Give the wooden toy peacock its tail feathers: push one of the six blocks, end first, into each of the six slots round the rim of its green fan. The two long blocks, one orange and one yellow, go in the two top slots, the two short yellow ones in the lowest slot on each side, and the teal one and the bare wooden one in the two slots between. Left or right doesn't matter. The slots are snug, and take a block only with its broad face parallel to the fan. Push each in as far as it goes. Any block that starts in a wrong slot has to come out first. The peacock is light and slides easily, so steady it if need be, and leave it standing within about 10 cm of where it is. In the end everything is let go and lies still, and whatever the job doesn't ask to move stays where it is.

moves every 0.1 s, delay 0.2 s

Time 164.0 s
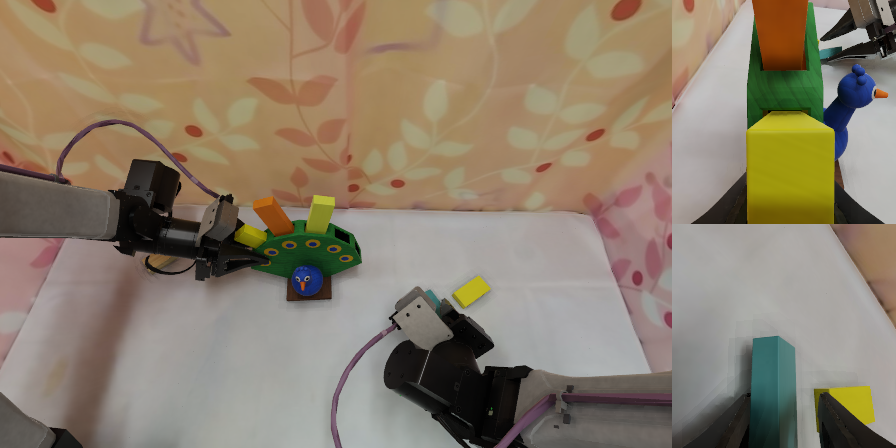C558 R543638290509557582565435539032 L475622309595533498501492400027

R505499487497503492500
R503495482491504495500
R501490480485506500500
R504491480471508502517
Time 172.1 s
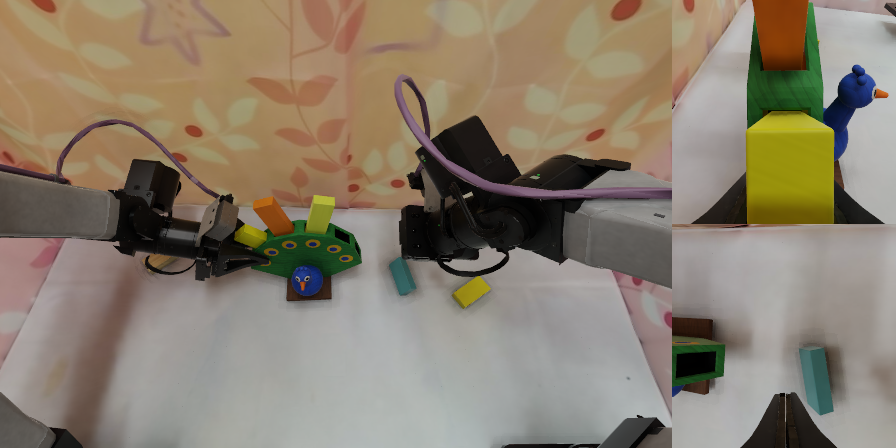C558 R525613311470586540595530506000 L475622309595533498501492400027

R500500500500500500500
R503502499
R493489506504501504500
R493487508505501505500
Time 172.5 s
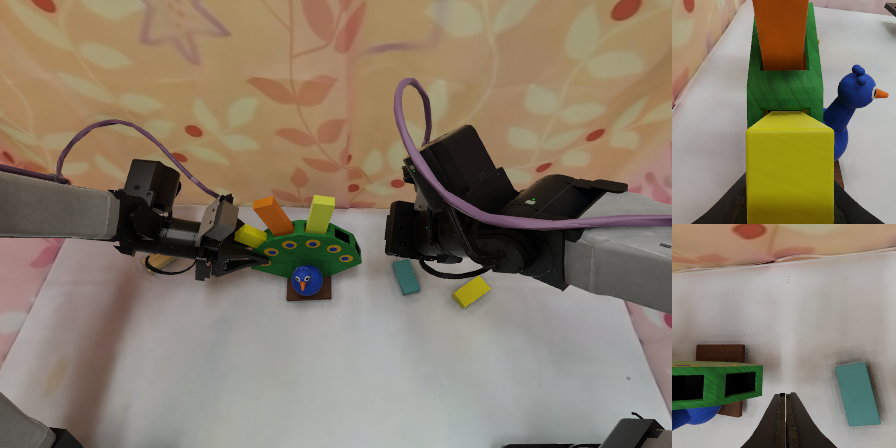C558 R524613310470585544595532503000 L475622309595533498501492400027

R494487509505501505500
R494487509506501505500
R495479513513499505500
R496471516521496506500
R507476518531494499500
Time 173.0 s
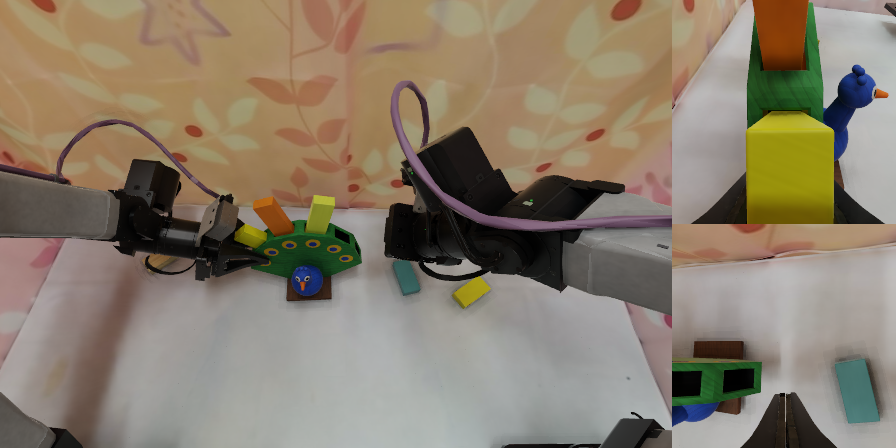C558 R523613311469583546594533505000 L475622309595533498501492400027

R515482519539493492500
R517502515535494485540
R514515513529496481540
R505519510521497485536
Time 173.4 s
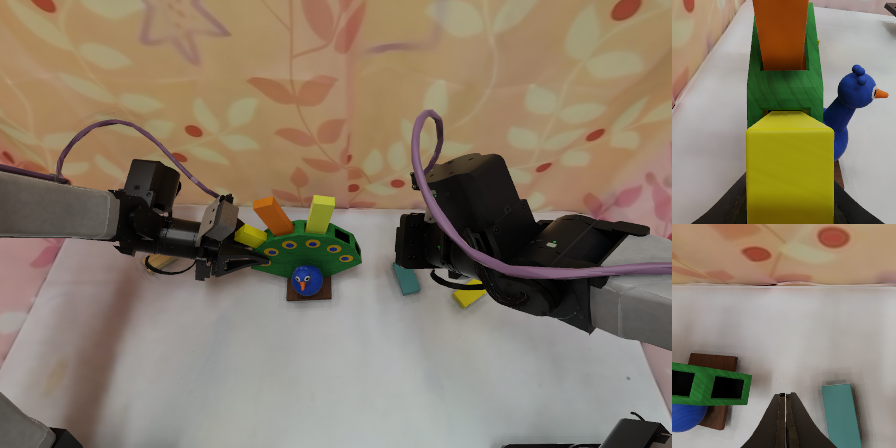C558 R528615310471574561596523518014 L475622309595533498501492400027

R500522508514497488511
R498518505508498494505
R497513504505498498500
R498505503503499500500
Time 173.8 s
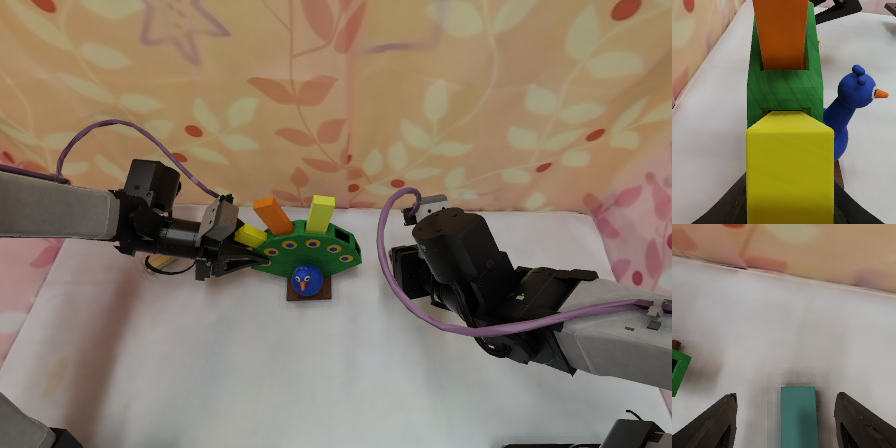C558 R531627309480572567597504525049 L475622309595533498501492400027

R499501502502499500500
R498498503
R498497503
R498497503
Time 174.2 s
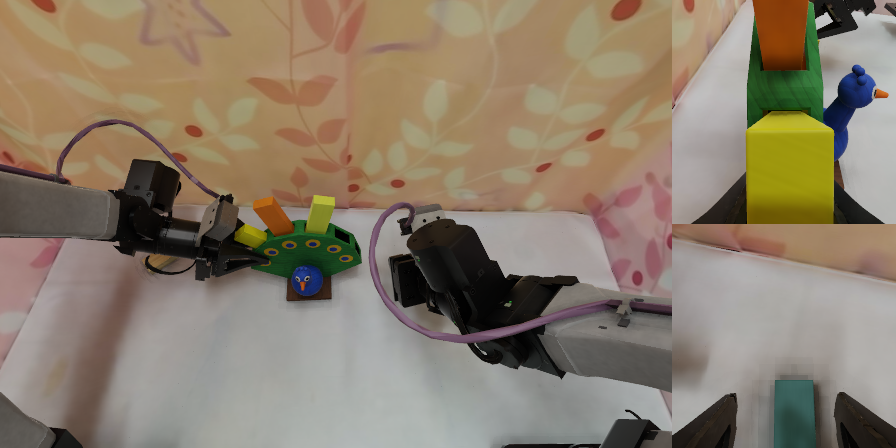C558 R531628308480572566597503526049 L475622309595533498501492400027

R498497503
R498497503
R498497503
R498497503
R499498503
R499499502
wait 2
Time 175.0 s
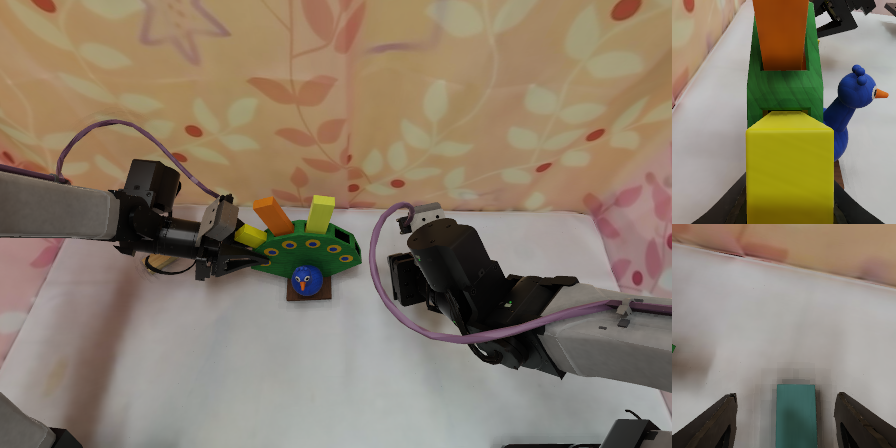C558 R530628309479571568596503527049 L475622309595533498501492400027

hold
hold
R502507499499501499493
R503513498499501498493
R505519496498502496500
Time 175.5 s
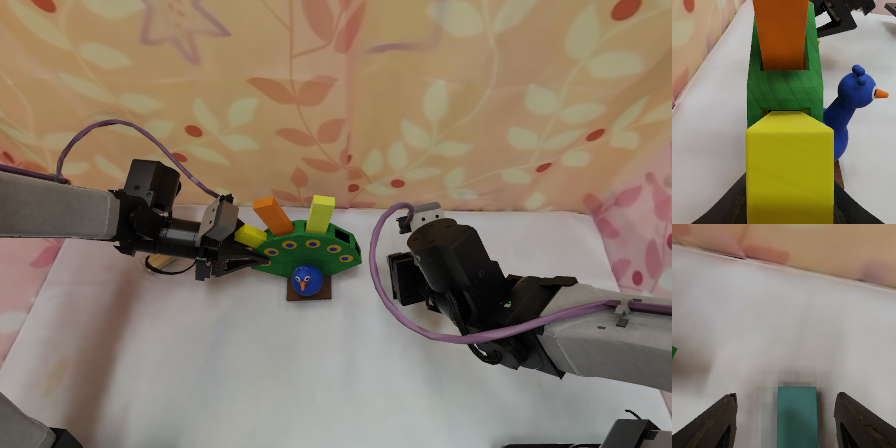C558 R530628309479571568596503527047 L475622309595533498501492400027

R505519495497502496500
R503512497498502498500
R501509500
R500508500
